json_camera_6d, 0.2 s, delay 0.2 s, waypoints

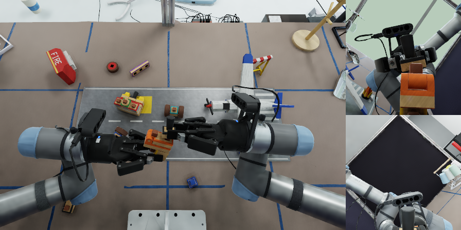R -2 36 401, -99 -8 -8, -4 -39 92, 32. L -36 96 444, 100 9 4, -2 59 -81, 32. Camera 691, 1 -35 -94
{"right": {"position": [-0.002, 0.036, 0.401], "rotation": [0.106, -0.915, -0.389, -0.037, -0.395, 0.918], "gripper": 0.032}, "left": {"position": [-0.036, 0.096, 0.444], "rotation": [0.097, -0.806, -0.585, -0.023, 0.585, -0.810], "gripper": 0.032}}

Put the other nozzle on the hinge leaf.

{"right": {"position": [0.001, 0.041, 0.401], "rotation": [0.265, -0.817, -0.512, -0.010, -0.533, 0.846], "gripper": 0.000}, "left": {"position": [-0.035, 0.097, 0.444], "rotation": [0.090, -0.805, -0.586, -0.016, 0.587, -0.809], "gripper": 0.000}}
